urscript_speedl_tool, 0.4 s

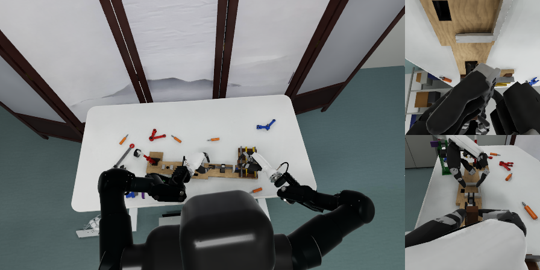R 162 1017 401, -95 31 5, 5 -1 100, 15, tips -18 143 184, -14 177 188, -25 143 149, -46 148 144, -68 151 138. L 28 1065 403, 77 64 -1, 4 -3 100, 25, tips 44 119 189, 45 184 194, 49 130 149, 69 135 140, 89 138 130. Camera 1143, 0 88 47, 100 0 0

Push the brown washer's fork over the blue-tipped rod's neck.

speedl(in_tool([0.008, -0.009, 0.007, -0.01, 0.11, 0.01]), a=5) # right
rq_move(255) # right
set_thumb([0.000, 0.000, 0.000]) # right
set_index([0.000, 0.000, 0.000]) # right
set_middle([0.000, 0.000, 0.000]) # right
set_ring([0.000, 0.000, 0.000]) # right
set_little([0.000, 0.000, 0.000]) # right
speedl(in_tool([0.000, 0.000, 0.000, 0.00, 0.00, 0.00]), a=5) # left
rq_move(173) # left
set_thumb([0.000, 0.000, 0.000]) # left
set_index([0.000, 0.000, 0.000]) # left
set_middle([0.000, 0.000, 0.000]) # left
set_ring([0.000, 0.000, 0.000]) # left
set_little([0.000, 0.000, 0.000]) # left
